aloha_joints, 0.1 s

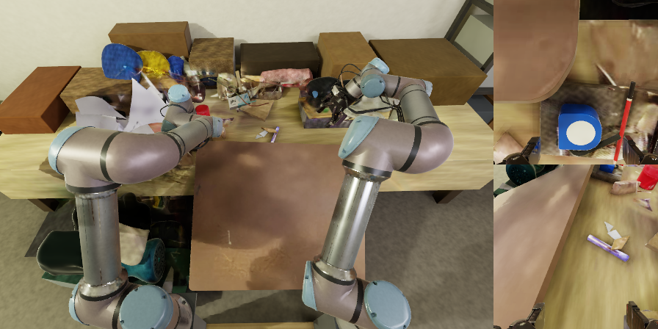R joints 69 -48 59 -88 -59 52, 764 -307 160, 0 54 -84, 97 21 13, 88. L joints 78 -55 85 -137 -87 -10, 770 290 87, 31 -1 -95, 1 100 0, 88. Camera -108 36 922, 63 1 -78, -1 -100 -2
[1.355, -0.956, 1.490, -2.399, -1.510, -0.179, 1.00, 1.212, -0.839, 1.026, -1.535, -1.038, 0.913, 1.00]

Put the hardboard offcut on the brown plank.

[1.355, -0.956, 1.490, -2.399, -1.510, -0.179, 1.00, 1.298, -0.769, 0.939, -1.553, -1.149, 1.115, 1.00]
